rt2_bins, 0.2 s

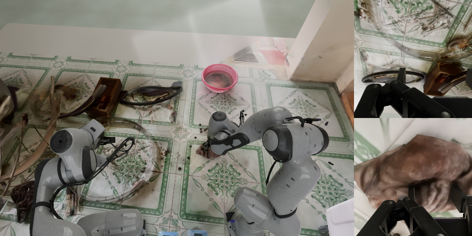R 455 -200 39, 2 1 -100, -53 85 0, 58. L 351 363 392, 47 -2 -88, 1 100 -1, 88. Camera -125 32 1241, 56 -2 -83, -8 -100 -2

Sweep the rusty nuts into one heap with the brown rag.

0 93 147 128 128 128 119 89 128 128 128 128 128 128 1
